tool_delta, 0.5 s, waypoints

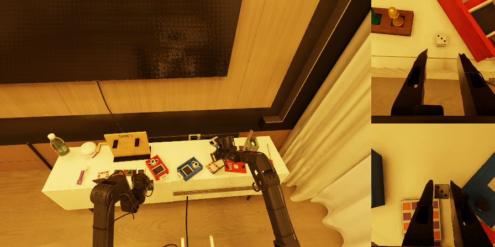R 180 893 631, -36 73 58, 85 0 53, 15. L -211 914 470, -7 61 79, 100 1 9, 30. Camera 965, 1 71 71, 100 -1 0

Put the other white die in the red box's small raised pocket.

R506419499505498496485 L496501539508498494499
